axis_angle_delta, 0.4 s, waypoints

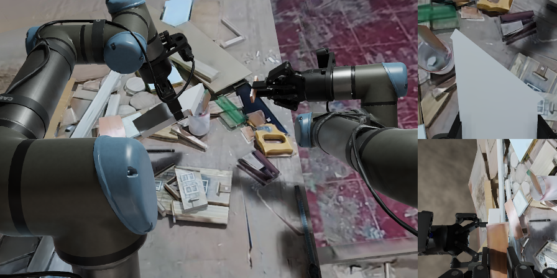R 649 -123 270, 25 92 -31, -9 -30 -95, 21. L 644 81 207, -8 -30 -95, -92 -35 19, 72. Camera -113 3 990, 64 -1 -77, -1 -100 0

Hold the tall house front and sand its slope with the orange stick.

right position: 0.0 0.0 0.1; rotation: 0.33 -0.92 0.20 0.2; gripper: 0.0
left position: -13.2 -7.4 -5.8; rotation: 0.68 -0.21 -0.70 10.7; gripper: 3.3
